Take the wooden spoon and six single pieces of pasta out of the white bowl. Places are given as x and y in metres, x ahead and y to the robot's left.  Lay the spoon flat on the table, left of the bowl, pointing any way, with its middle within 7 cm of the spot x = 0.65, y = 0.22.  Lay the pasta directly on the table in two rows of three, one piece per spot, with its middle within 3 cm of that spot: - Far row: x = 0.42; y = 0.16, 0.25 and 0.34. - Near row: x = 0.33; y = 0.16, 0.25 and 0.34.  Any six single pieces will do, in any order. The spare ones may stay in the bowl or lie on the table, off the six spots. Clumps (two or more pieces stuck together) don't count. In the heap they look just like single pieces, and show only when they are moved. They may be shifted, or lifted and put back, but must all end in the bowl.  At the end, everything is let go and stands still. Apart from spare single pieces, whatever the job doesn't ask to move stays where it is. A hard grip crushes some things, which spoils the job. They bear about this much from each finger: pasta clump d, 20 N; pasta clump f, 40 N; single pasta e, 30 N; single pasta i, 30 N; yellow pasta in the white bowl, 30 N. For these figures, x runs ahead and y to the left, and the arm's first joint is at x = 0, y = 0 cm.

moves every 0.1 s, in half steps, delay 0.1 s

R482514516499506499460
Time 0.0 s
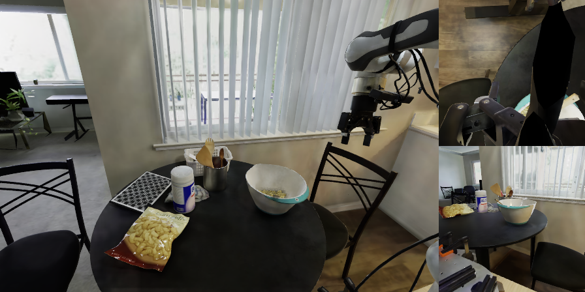C525 R615575414491596474403485478088e620493314

R465528533498514496460
R446540550498520496460
R432546562497524494466
R429548568497526494476
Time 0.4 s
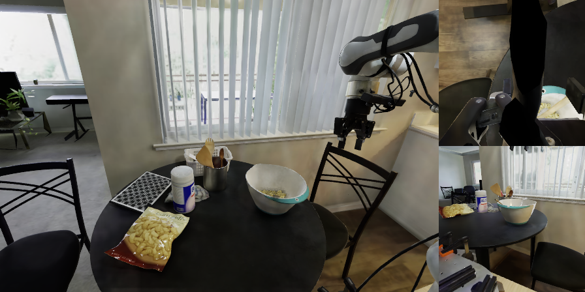C525 R610580418492596474402487485054e619494318

R447532557498522496487
R449528559498522496500
R446528562498524496500
R438532568498526496500
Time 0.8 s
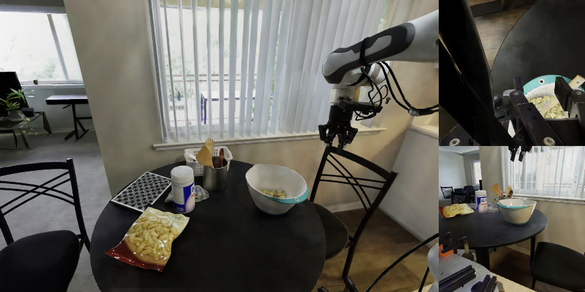C525 R602586425492596473401490495040e616495326

R447526557500522497500
R445532560498522496500
R442534563498524496500
R435538571498526496500
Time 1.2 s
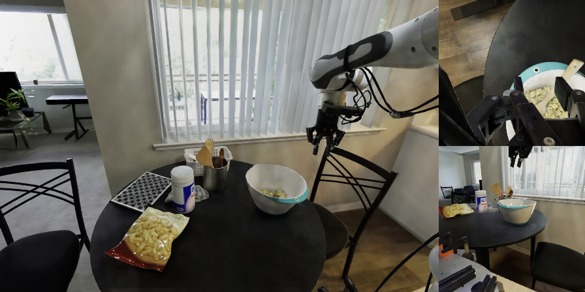C525 R594593433491596474400493507040e613498335

R446530559498522496500
R445532560498522496500
R442534563498524496500
R435538571498526496500
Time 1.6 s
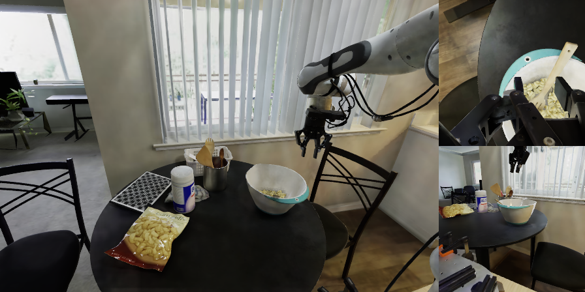C525 R586598440491596474401496517040e609501343

R446530559497522497500
R444540558497524497500
R443548556498526496500
R439556558497530494500
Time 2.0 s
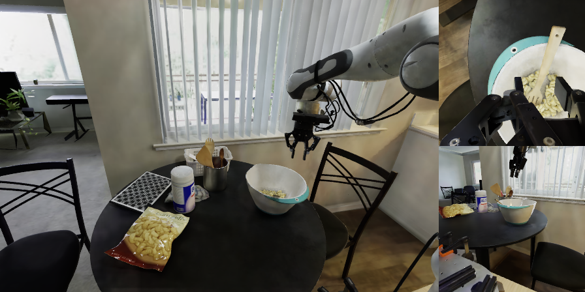C525 R579605447491596474404498527040e606506350

R448544547498524496500
R456552536499516499500
R463554526500512500500
R468554520500508500500
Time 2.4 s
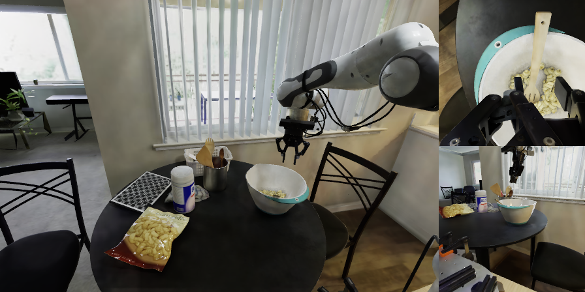C525 R574612450491596474406500534040e603509356

R471550514500508500500
R475538512500506500500
R479530508
R482524505
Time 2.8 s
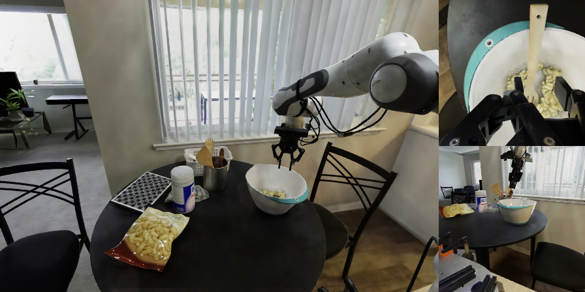C525 R572620451492596474406501535040e601512359

R486520503
R486520501
R489520498
R487520496
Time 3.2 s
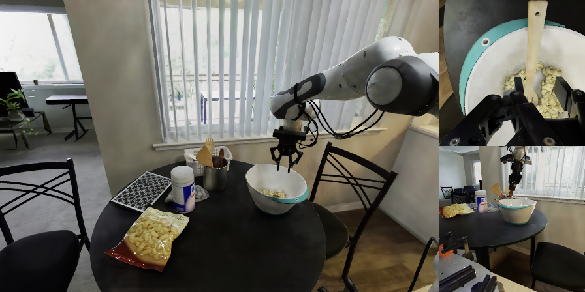C525 R571623451492596474406501535040e601513360

R488520495
R488514495
R490510496
R491504498
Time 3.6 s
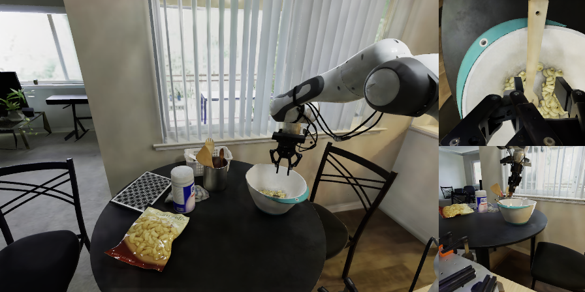C525 R570625451492596474406501535040e600513360

R491502498
R491502498
R491502498
R491500498
R491500498
R493500499
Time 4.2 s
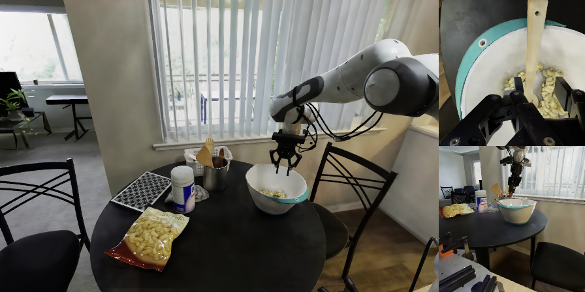C525 R570625451491596474406501535040e600513360

R494500497
R494500497
R494500497
R494500497
R494500497
R496500499
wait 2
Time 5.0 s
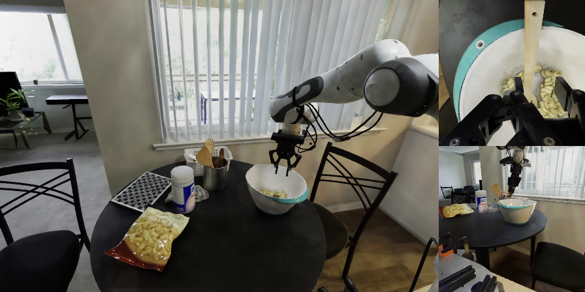C525 R569626451490596474407501536040e600513360

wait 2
R495520493
R492542488500498500500
R488570481
R486586477500494500500
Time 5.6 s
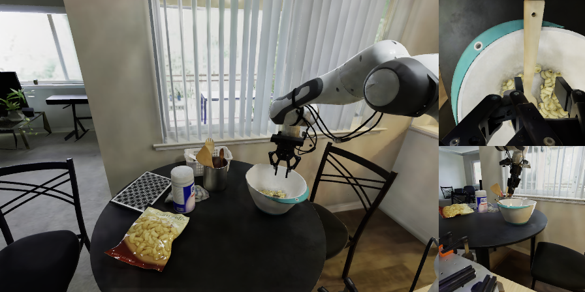C525 R568630449490596474407500537040e599514361

R491570483
R492564488499494501500
R493554490499494501500
R496538496500494503500
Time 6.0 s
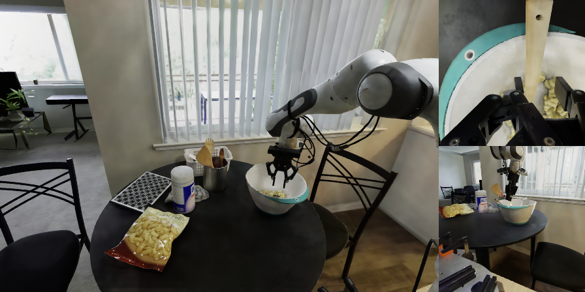C525 R567641446491596474407501536040e598516362

R497536494500494503500
R497534494500494503500
R497524497500494503500
R496526496500494503500
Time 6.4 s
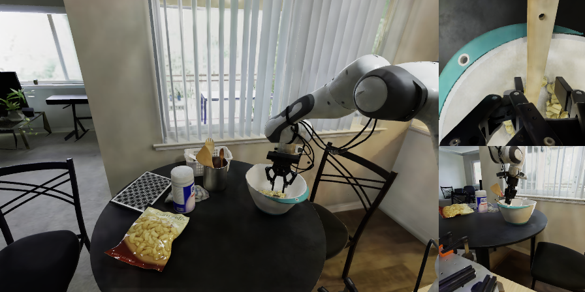C525 R566645445491596474407501536040e597517364

R496526496500494503500
R497526497500492503500
R499520499500492503500
R499518499500494503500
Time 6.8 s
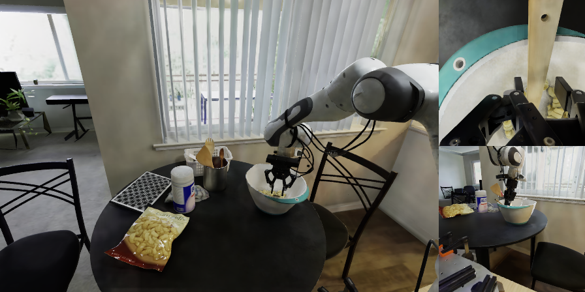C525 R566648444491596474407501536040e597518364

R499518499500494503500
R497520497500494503500
R497524497500494503500
R496520499500494503500
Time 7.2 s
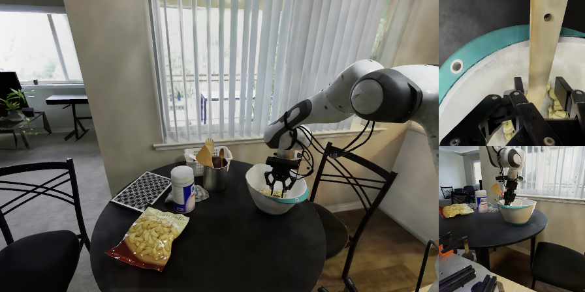C525 R566650444491596474407501536040e596519365

R497514500500494503500
R499508501500492503500
R500504503500492503500
R500504503501494501500
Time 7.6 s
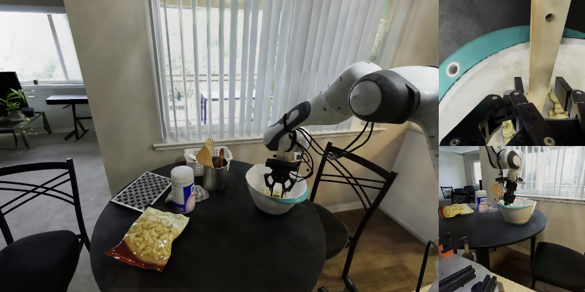C525 R566652443491596474407501536040e596519365

R500504503501494501500
R500504503500494503500
R500502500499494501500
R501502501499494501468
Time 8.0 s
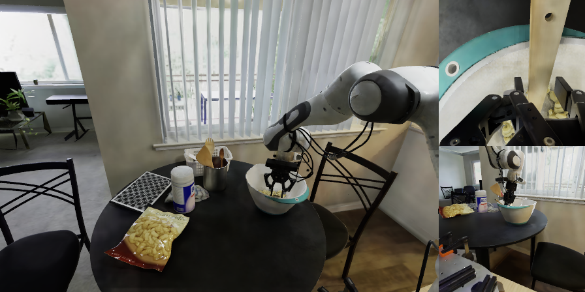C525 R565652444491596474407501536039e596519365

R501502501499494501468
R501502501499494501471
R501502501499494501482
R501502501499494501487
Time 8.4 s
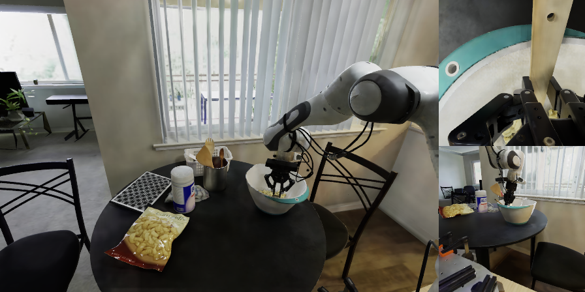C525 R565652444491596474407501536022e596519365

R501502501499494501487
R501502501499496501487
hold
hold
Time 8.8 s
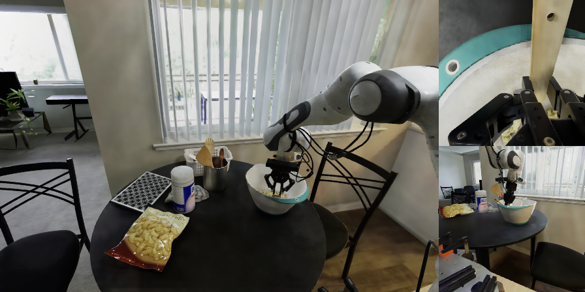C525 R565652444491596474406500534022e596519365

hold
hold
R498486496
R497468489
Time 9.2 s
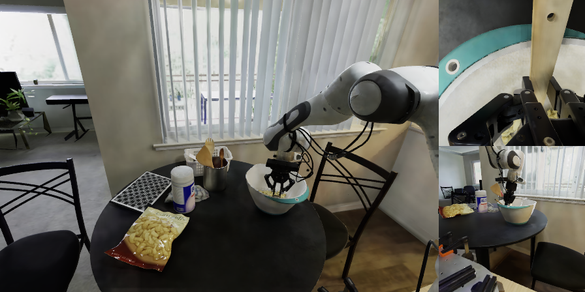C525 R565652444491596474406500534022e596519365

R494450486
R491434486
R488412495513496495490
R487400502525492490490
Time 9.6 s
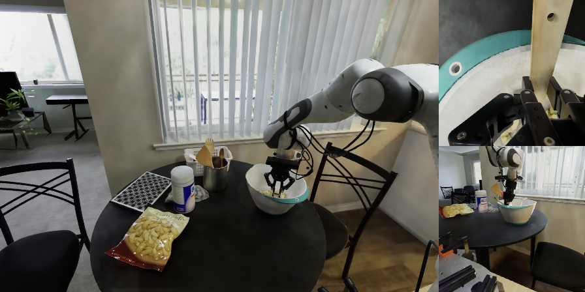C525 R564647444490596474406499533022e596517362

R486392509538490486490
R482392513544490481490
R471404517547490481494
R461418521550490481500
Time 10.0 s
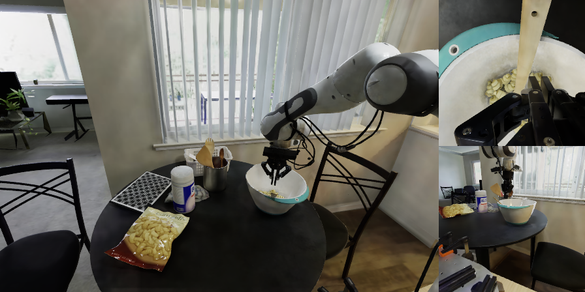C525 R559632448498600493403500525008e596511355

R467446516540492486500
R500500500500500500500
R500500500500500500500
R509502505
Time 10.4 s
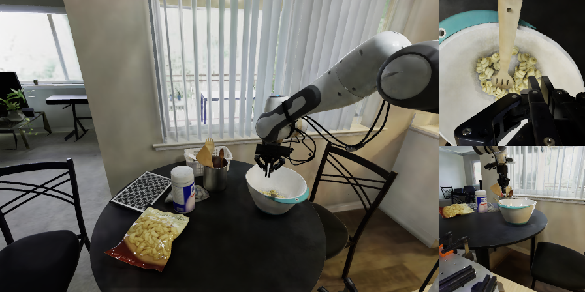C525 R555628450501600502402501522008e595507349

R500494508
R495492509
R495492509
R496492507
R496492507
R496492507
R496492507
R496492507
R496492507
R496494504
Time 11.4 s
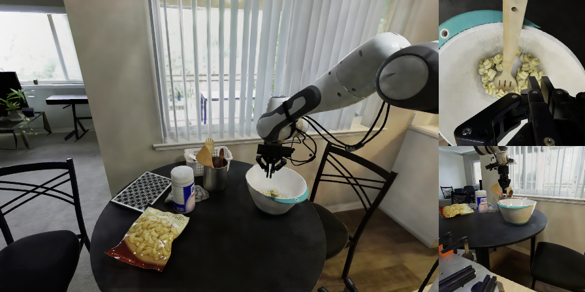C525 R556628450501600503403501522008e595508350

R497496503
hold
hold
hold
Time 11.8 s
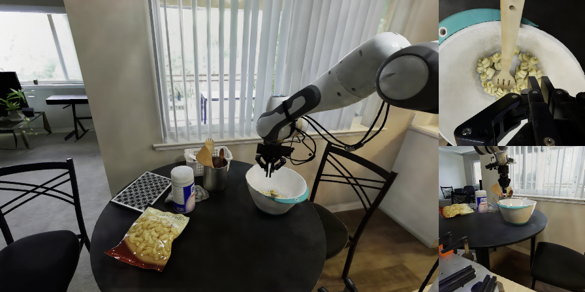C525 R555627450501600503402501522008e595508350

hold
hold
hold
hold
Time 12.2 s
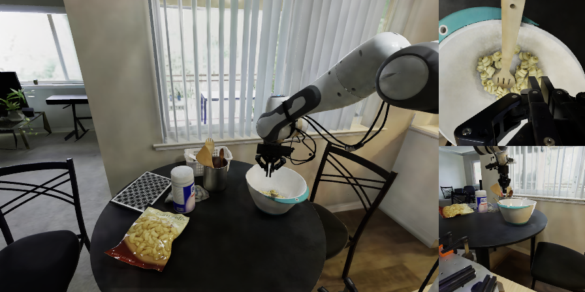C525 R555627451502600504402501521008e595508350

R515516495486508503537
R529532492471514508537
R539546490458518513534
R539552495451520518524
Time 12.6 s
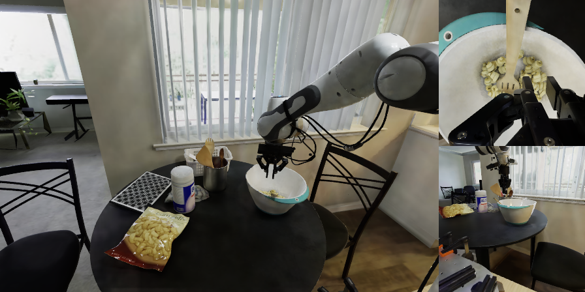C525 R559630449500600495404502527031e596510353

R530556497454516518514
R518558498460512517505
R501564493472508513500
R488564489482504511500
